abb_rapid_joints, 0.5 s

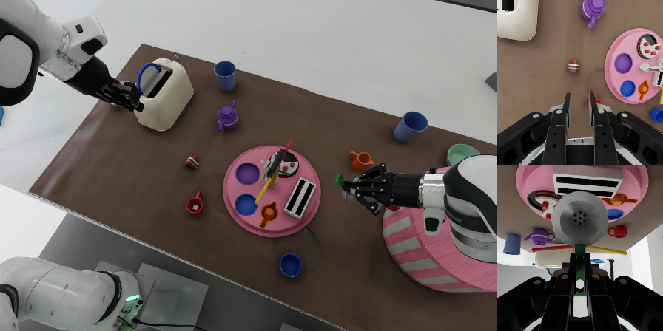R joints -15 -11 22 -133 65 115 66, 476 -147 215, 4 78 -63, -100 4 -2, 10. L joints 2 -35 1 -127 -14 106 3, 429 398 346, 25 -22 -94, 7 -97 25, 24. Camera 151 -4 859, 40 16 -90, 36 -93 -1
T_ROB_R: MoveAbsJ [-14.9,-11.4,22.2,-133.2,64.6,114.8,66.0], vmax, fine, tool0;
T_ROB_R: g_MoveTo 9.6;
T_ROB_L: MoveAbsJ [1.6,-34.7,1.4,-127.4,-14.2,106.3,2.9], vmax, fine, tool0;
T_ROB_L: g_MoveTo 24.1;

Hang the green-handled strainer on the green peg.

T_ROB_R: MoveAbsJ [-11.0,-4.4,22.7,-140.4,89.3,117.8,47.3], vmax, fine, tool0;
T_ROB_R: g_MoveTo 0.3;
T_ROB_L: g_MoveTo 23.6;
